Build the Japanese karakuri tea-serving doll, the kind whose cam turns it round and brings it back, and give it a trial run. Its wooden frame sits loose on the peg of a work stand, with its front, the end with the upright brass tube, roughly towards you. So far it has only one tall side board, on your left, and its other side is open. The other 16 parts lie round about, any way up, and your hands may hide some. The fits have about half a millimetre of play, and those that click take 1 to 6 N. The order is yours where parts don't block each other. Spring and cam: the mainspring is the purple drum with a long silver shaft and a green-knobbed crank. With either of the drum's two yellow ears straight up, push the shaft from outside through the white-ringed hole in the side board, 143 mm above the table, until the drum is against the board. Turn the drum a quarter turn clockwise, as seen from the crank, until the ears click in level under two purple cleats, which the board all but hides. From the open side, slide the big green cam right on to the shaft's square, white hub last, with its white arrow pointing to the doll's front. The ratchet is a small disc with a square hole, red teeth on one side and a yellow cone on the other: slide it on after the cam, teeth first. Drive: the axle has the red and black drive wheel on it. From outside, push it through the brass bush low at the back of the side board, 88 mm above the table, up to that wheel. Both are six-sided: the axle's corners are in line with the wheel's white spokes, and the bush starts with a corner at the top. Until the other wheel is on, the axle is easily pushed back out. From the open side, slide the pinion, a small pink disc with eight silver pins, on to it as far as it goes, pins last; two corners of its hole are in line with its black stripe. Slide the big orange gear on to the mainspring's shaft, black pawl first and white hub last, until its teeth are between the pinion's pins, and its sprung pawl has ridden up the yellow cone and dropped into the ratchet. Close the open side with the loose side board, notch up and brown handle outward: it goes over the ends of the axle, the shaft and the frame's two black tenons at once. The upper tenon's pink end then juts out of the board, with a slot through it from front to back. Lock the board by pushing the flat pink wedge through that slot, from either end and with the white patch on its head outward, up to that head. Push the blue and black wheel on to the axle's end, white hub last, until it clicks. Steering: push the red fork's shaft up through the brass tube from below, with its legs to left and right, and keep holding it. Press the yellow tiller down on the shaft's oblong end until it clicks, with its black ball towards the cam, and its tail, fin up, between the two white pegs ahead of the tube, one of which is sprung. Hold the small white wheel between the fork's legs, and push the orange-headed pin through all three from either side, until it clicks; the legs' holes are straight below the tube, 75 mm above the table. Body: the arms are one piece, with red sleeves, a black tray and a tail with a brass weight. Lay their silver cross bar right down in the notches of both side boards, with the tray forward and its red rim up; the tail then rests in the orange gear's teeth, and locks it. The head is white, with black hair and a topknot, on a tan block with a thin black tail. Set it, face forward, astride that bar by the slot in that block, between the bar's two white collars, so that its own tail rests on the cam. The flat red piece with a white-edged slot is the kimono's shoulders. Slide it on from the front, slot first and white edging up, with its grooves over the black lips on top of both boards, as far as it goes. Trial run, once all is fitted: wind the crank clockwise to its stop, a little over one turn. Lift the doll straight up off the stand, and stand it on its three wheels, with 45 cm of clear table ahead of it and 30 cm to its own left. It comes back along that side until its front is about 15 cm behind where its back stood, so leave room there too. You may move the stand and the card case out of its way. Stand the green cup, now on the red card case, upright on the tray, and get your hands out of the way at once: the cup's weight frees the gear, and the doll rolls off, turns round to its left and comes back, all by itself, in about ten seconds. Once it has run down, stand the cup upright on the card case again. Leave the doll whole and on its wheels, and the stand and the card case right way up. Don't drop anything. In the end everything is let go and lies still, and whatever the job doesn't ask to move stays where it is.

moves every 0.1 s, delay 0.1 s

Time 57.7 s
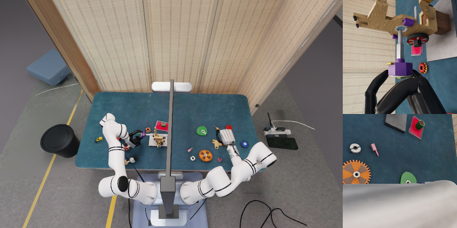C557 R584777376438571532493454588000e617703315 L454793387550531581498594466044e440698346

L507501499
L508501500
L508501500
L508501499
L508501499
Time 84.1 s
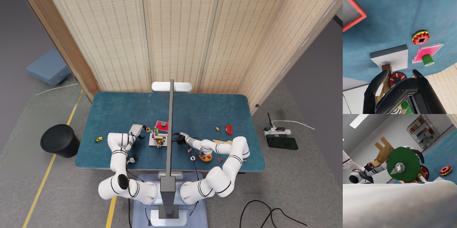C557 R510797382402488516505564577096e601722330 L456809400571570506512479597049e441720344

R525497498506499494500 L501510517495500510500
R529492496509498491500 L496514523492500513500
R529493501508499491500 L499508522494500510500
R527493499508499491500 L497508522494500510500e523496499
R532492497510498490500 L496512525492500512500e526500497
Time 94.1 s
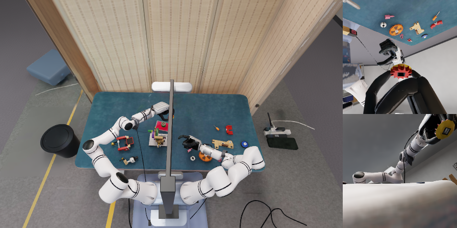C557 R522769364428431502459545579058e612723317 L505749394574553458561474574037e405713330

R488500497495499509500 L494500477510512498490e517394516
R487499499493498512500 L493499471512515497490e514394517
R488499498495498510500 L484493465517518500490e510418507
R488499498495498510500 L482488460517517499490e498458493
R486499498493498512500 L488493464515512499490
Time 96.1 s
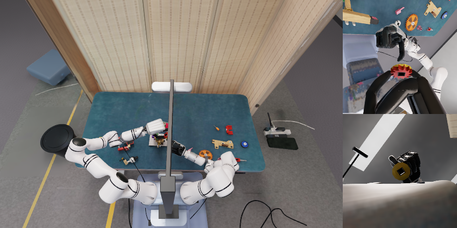C557 R506768361469408522432538563058e591748320 L499750365561566457579450535037e397696322

hold
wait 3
R495488503499501500500
R491477506
R491472507
R491474506
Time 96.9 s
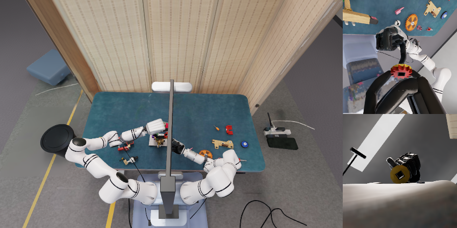C557 R504763363469408523432538563058e593744322 L499750365561567458579450535037e397696322

R492478505
R494480505
R496486503
R497490502
R497495501
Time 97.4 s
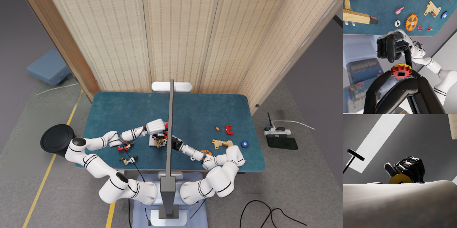C557 R501753365469408523432538563058e596739325 L499750365561567458579450535037e397696322

R498496501
R499498501500501500488
R500498501500501500488
hold
hold
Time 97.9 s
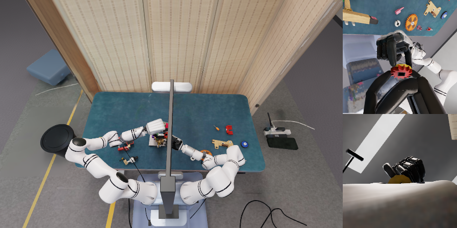C557 R500752365469408523433539563045e597738325 L499750365561567458579450535037e397696322

hold
hold
R500499500500500500460
R500499500500500500460
R500499500500500500465
R499499500500500500465
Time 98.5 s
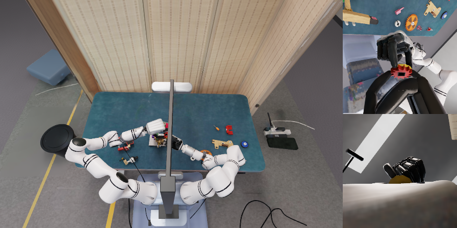C557 R500752366469408523433539563040e597737325 L499750365561567458579450535037e397696322

R499499500500500500465
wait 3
R505511499503500493490 L500500500500500500519
R509523499505501486490 L500499500500500500519
R513533501505502481490 L499499502500499499521
R513533500505503481490 L499499502500499499511
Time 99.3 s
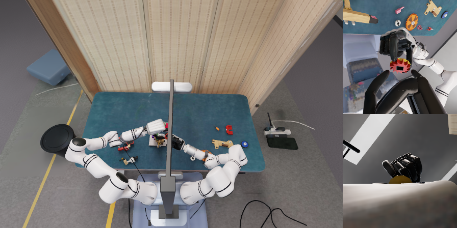C557 R503759366454413518441545567040e600735324 L499750365562566458579449535048e397696322

R512528501505504483490 L499501501499500500507
R512530503504505483490
R513530507503506484490 L496496503
R513529509503508485490 L493492505
R511529512503510485490 L489490508
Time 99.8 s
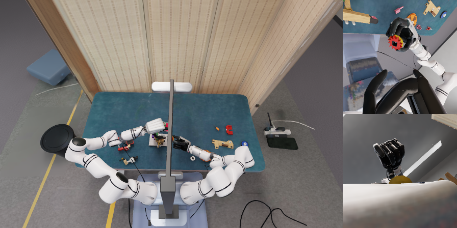C557 R508773367433428515461552576040e606731321 L498749366562566457578449536051e397696322

R510528513502510486490 L486490508500499500500
R503526515501509486490 L484495510498496498460e495498492
R497524517501507485490 L482500510495494497460
R487518520499505486490 L482508509492492495472
R482516522498504486490 L483512508491491493489
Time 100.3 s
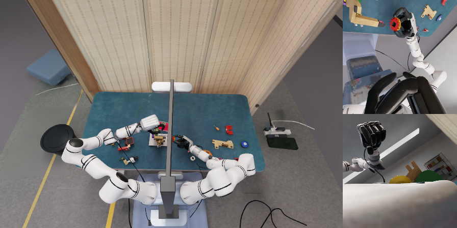C557 R510787375416451522490554584040e607736314 L490746371567562458574449543007e395694320

R486507513497502494490 L490511504493494496500
R486508513498501492490 L491510504493494495500
R481514518499500486490 L488513505491492493500
R482508515499500489490 L488514504492493495500
R494506506499500495490 L487513504492493493500
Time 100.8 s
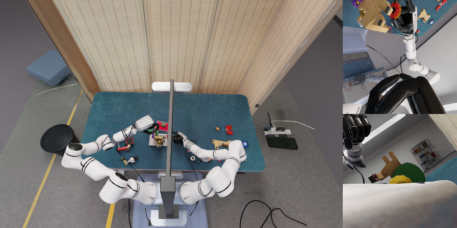C557 R500792384408469524502557582039e597731330 L484752374577549460563449559000e393701317

R502503502 L483515507489490490500
R503503501 L479519508487489490500
R502503501 L481517507488490490500
R502503500 L481517508488490490500
R502502500 L481517507488490490500
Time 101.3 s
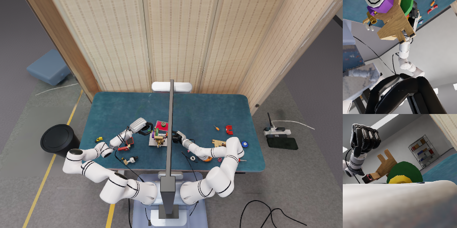C557 R500793385407471525504557582039e594728333 L474761378591526468541455579000e391711313

L485520509489489489500
L490522510490489489500
L498525510491490489500
L502524510493490490500
L504519507495493492500
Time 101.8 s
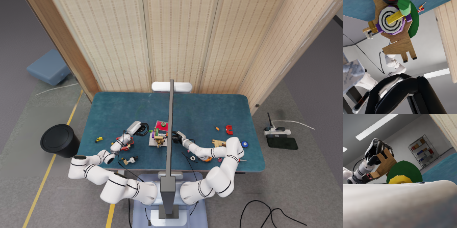C557 R500793385407471525504557582039e594729333 L469771383598507482519463591000e392723310

L505514506496495493500
L505511506497495494500
L505510504498495495500
L504508504498496496500
L503506503498497497500
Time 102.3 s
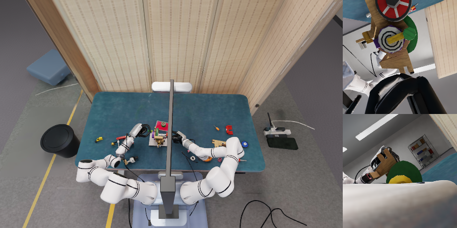C557 R500793385407471525504557582039e594729333 L472778386600496492506467594000e396734309

L502506503499498497500
L502507503499498497500
L503506503499498497500
L503504502499498497500
L501502502
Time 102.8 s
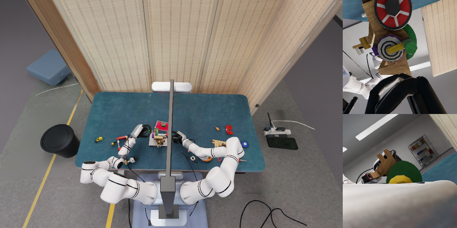C557 R500793385407471525504557582039e594728333 L473781387600492495502469595000e399738308

hold
hold
hold
hold
hold
hold
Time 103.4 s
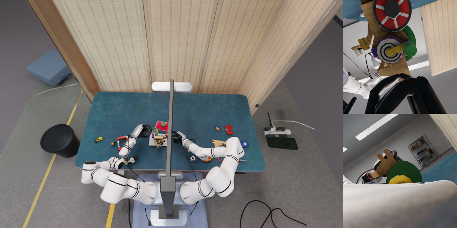C557 R500793385407471525504557582039e594728334 L473781387600491496501469595000e399739308

R499500500500499498490 L503499500
R498500500500498495490 L506500500
R497498499501498496490 L506500499
R495499499 L506500499
R493500499 L507499499
R493500499 L506500499
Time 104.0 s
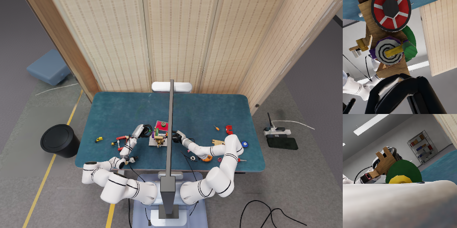C557 R499793385406475523505557582039e592726336 L475781387600491497500469595000e400739308

R494501500 L506500499
R494501501 L507500499
R494500500 L507499499
R494500501 L505499499
R493500500 L503499500
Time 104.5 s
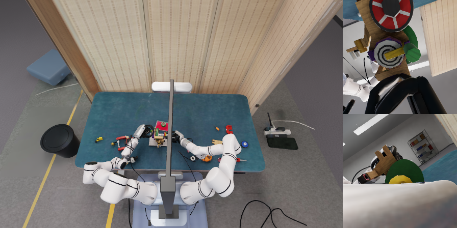C557 R496793385406476523505557582039e590726337 L477781387600491497500469595000e401740308

R494500500 L502500500
R493500501 L502500499
R493500501
R493499501
R493499501
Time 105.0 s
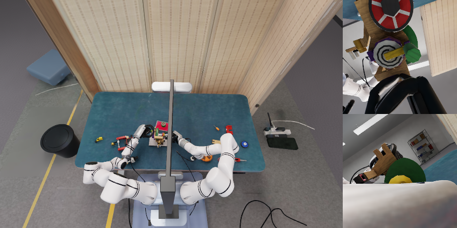C557 R493794385406476523505557582039e587727339 L477781387600491497500469595000e401740308

R493499501
R494500501
R493500501
R492499501
R493499501
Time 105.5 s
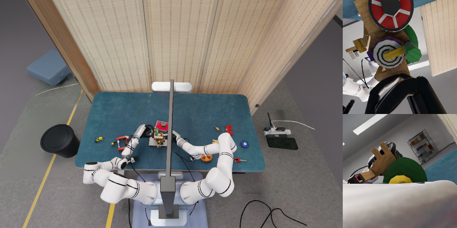C557 R490794386406476523505557582039e584727340 L477781387599491496501469595000e401740308

R493499501
R493500501
R493499500
R496499500
R498499500
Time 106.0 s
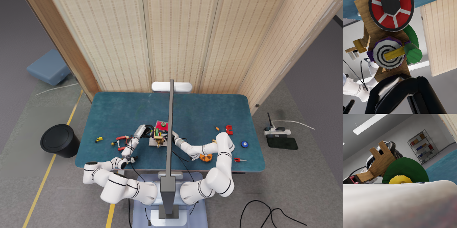C557 R487793386406476523505557582039e582727341 L478781387599491496501469595000e401740308

hold
hold
R500500500500499500516
R501501500499499500516
R501501501499500500519
R501500501500500500511
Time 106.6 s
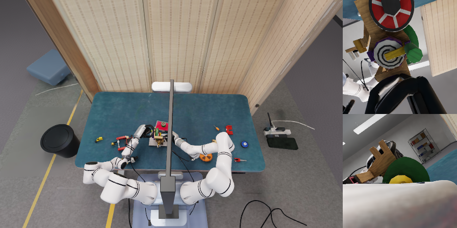C557 R487794386405476522505557582047e582727341 L478781387599491496501469595000e401740308

R500500501500500500506
hold
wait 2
R507501499
R513501498
R520503497500500499500
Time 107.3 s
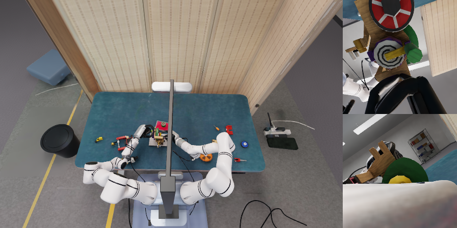C557 R488794386406476522505557582050e583726340 L478781387599491496501469595000e401740308

R524504494500499498500
R530506493500498494485
R533506491501497491485
R523504493501498494494
R523505493501498492500
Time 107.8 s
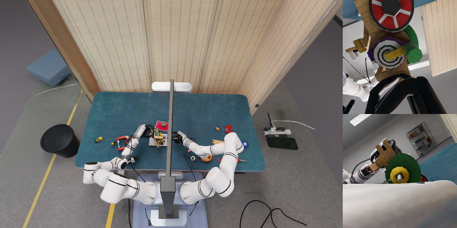C557 R503796384403484520508555583040e593720337 L478781387599491496501469595000e401740308

R529505490501496488500
R529505493501497489500
R527505492501496489500
R531506490501495487500
R529505492501497488500
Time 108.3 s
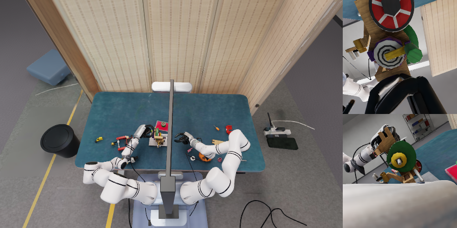C557 R518798380401505513513551585040e596710337 L478781387599491496501469595000e401740308

R528505491501497488500
R531506490501496487500
R529505493501497488500
R528505492501496488500
R531505491502495486500
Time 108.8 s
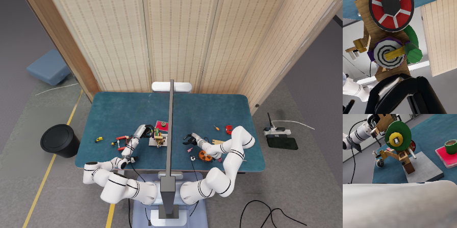C557 R532800376404526506518545587040e597701337 L478781387599491496501469595000e401740308

R530505493501497488500
R529505492501497489500
R532506491502496486500
R528505492501497488500
R528504492501497488500
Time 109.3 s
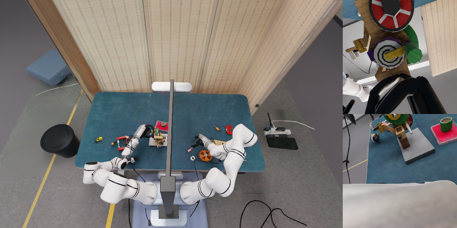C557 R548803373412547501522538590040e597694337 L478781387599491496501469595000e401740308

R533506491502496486500
R529505492501497488500
R529505492501496488500
R533505491502496487500
R530504492501497488500
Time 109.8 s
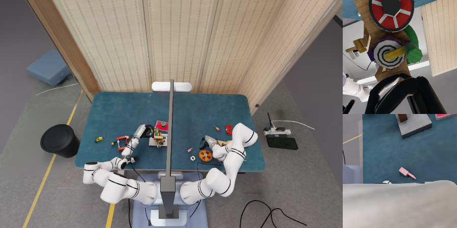C557 R564806369426567497523529593040e596692337 L478781387599491496501469595000e401740308

R529505491501497488500
R532505492502496486500
R529506491501497488500
R528505491501497488500
R532506490501496486500
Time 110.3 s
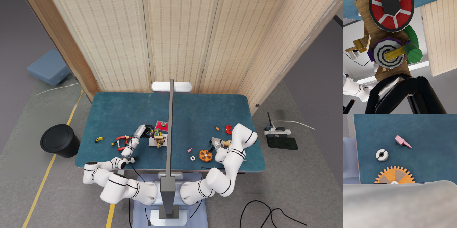C557 R579808365443582495522521595040e596694337 L478781387599491496501469595000e401740308

R529505491501497489500
R529505491501497489500
R533505492502496486500
R529505493502496488500
R529505493502496488500
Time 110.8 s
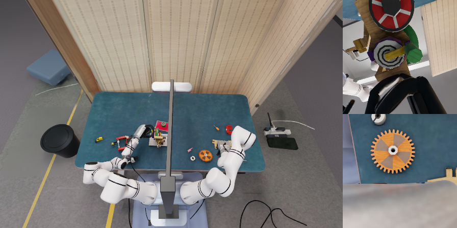C557 R593810361461592494520515597040e597699337 L478781387599491496501469595000e401740308

R533505492502496486500
R529505492501497488500
R529505493501497488500
R533505493502496486500
R529504492502497488500
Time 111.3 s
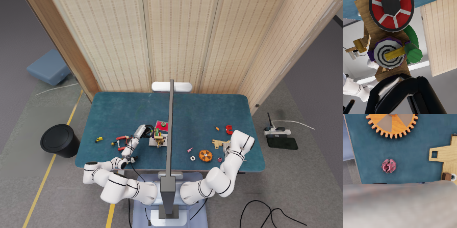C557 R610813357486599495516507598040e599709335 L478781387599491496501469595000e401740308

R529504493502496488500
R530505493501496487500
R528504493501497488500
R516502496501498493500
R513502497501498495500
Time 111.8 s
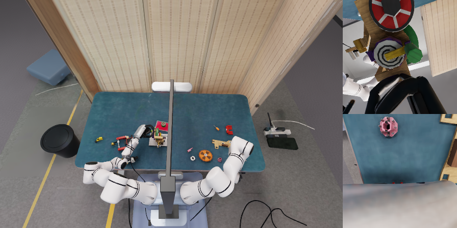C557 R622815354504600497512503599040e601717333 L478781387599491496501469595000e401740308

R514502497501498494500
R515502496500498494500
R512501497500498495500
R510501497501499495500
R508502497501499496500
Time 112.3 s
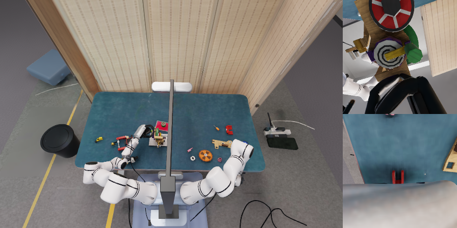C557 R629816353514599498509500600040e602722330 L478781387599491496501469595000e401740308

R507501498500499497500
R508500498500499497500
R508501498500499497500
R505501498
R502500499
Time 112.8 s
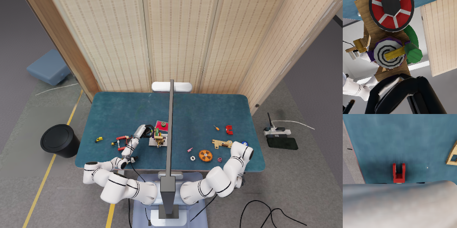C557 R632817352518598499508499600040e602725329 L478781387599491496501469595000e401740308

hold
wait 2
R502509499
R504515499500499499500
R503515499
R502511500
